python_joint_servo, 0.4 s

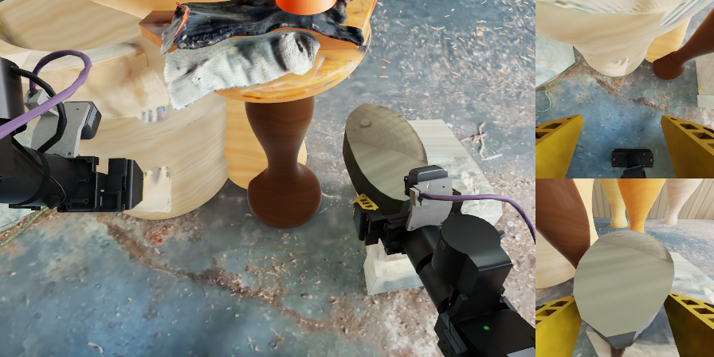R joints 17 57 26 18 4 1, 338 -142 219, 95 21 -23, 22 -98 0, 92. L joints 13 77 99 -82 6 11, 280 279 322, 49 0 -87, 1 -100 0, 93. Camera 12 8 721, 58 8 -81, 5 -100 -7
right.servo_j([0.288, 0.997, 0.447, 0.315, 0.069, 0.011])
right.gripper.move(0.092)
left.servo_j([0.231, 1.352, 1.722, -1.439, 0.111, 0.197])
left.gripper.move(0.093)

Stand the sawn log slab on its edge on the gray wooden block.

right.servo_j([0.282, 0.989, 0.453, 0.334, 0.079, 0.017])
right.gripper.move(0.051)
